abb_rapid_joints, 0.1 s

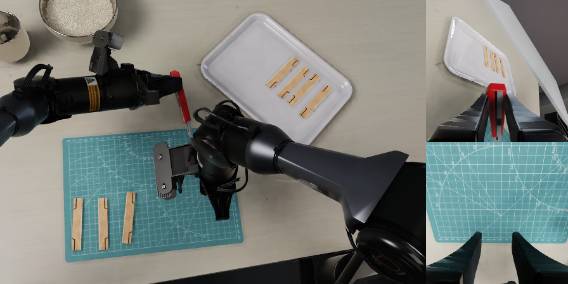R joints 50 97 -50 0 51 -43, 197 -119 62, 0 -5 -100, 100 -8 1, 33. L joints -31 119 -68 72 -58 -94, 359 -68 109, 14 -95 -29, -57 -31 76, 16. Camera -2 -1 850, 31 -15 -94, -16 -98 10
T_ROB_R: MoveAbsJ [49.9,97.4,-50.3,0.5,51.0,-43.5], vmax, fine, tool0;
T_ROB_R: g_MoveTo 33.4;
T_ROB_L: MoveAbsJ [-31.1,119.3,-67.9,72.3,-58.0,-94.1], vmax, fine, tool0;
T_ROB_L: g_MoveTo 16.5;

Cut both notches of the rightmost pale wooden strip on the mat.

T_ROB_R: MoveAbsJ [66.0,104.3,-59.1,-5.7,55.3,-60.2], vmax, fine, tool0;
T_ROB_R: g_MoveTo 34.4;
T_ROB_L: g_MoveTo 0.0;
